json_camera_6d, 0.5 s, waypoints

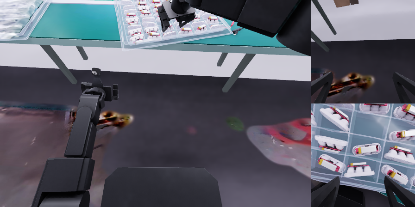R 65 -304 546, -14 19 97, 91 -35 20, 74. L -240 -81 644, -7 -46 89, 99 6 11, 99. Base. Camera 372, -1 -51 -86
{"right": {"position": [0.065, -0.304, 0.546], "rotation": [-0.381, -0.917, 0.118, 0.913, -0.353, 0.203], "gripper": 0.074}, "left": {"position": [-0.240, -0.081, 0.644], "rotation": [0.100, -0.886, -0.452, 0.992, 0.057, 0.109], "gripper": 0.099}, "base": [0.000, 0.000, 0.000]}

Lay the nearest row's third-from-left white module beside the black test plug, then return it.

{"right": {"position": [0.062, -0.292, 0.570], "rotation": [-0.381, -0.917, 0.117, 0.913, -0.353, 0.205], "gripper": 0.074}, "left": {"position": [-0.240, -0.081, 0.644], "rotation": [0.100, -0.886, -0.452, 0.992, 0.057, 0.109], "gripper": 0.099}, "base": [0.000, 0.000, 0.000]}
